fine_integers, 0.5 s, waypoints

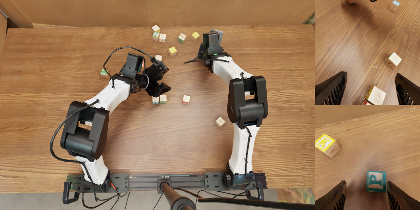R 592 -219 47, 69 -19 -70, -28 -96 -1, 54. L 396 2 98, 22 -76 -61, -84 -47 28, 64. Camera 26 37 893, 32 -1 -95, -1 -100 0
59166,-21942,4743,27787,-4004,11648,5432,39558,173,9828,21069,-10600,7849,6352

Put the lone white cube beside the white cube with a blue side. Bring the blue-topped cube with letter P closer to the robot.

60083,-23341,6119,27156,-5103,12132,5394,35428,-8383,8798,13221,-17024,8206,6294
